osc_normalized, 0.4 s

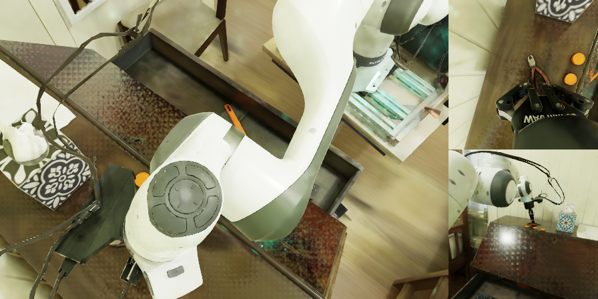R 808 81 264, 23 -24 -94, -87 -48 -9, 17. Camera 767 258 885, -29 -33 -90, -76 65 0

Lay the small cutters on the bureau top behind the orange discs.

[-0.021, 0.020, 0.063, 0.000, 0.000, 0.000, 0.17]
